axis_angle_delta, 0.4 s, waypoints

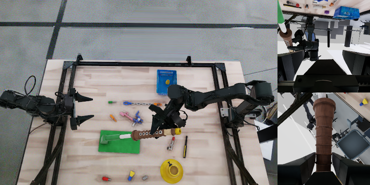R -113 -39 235, -81 58 -11, -29 -56 -78, 32. L 13 249 196, 17 -96 -20, 98 19 -7, 79. Camera -296 25 1045, 42 0 -91, 1 -100 0

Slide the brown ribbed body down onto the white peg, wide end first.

right position: 0.1 0.4 -0.2; rotation: 0.75 0.56 0.35 1.6; gripper: 0.0
left position: 0.0 0.0 0.0
